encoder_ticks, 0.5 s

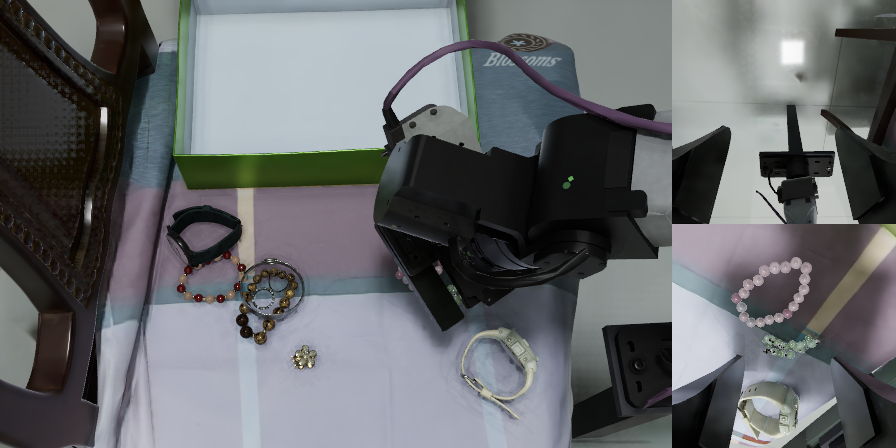R joints 74 81 45 -40 13 41, 82 -166 39, 28 17 -94, 51 -86 0, 70. L joints 10 86 110 -87 6 9, 277 440 300, 45 -2 -89, 0 -100 2, 87. Camera -115 -40 698, 36 -2 -93, -5 -100 0
2891,2971,2562,1594,2195,2520,70,2167,3030,3296,1054,2112,2149,87

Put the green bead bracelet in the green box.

2878,2988,2539,1641,2194,2508,70,2167,3030,3296,1054,2112,2149,87
